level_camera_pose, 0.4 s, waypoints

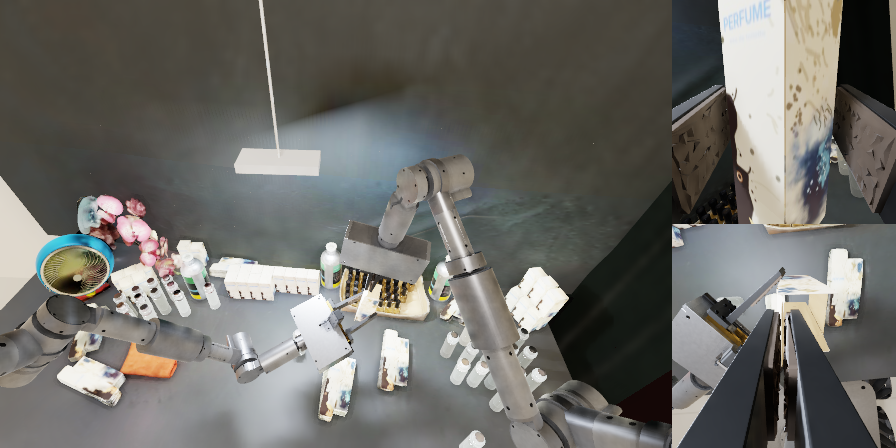R 81 542 425, -10 98 18, 96 14 -22, 1. L 79 649 439, 87 -17 45, 48 20 -85, 49. Base. Camera 912, 1 66 75, 100 -1 0
R520636356490598518596514478001 L520662360587483545548520415049 B500500500

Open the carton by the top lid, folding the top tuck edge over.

R520636356490598518596514476000 L520662360587483546548520415058
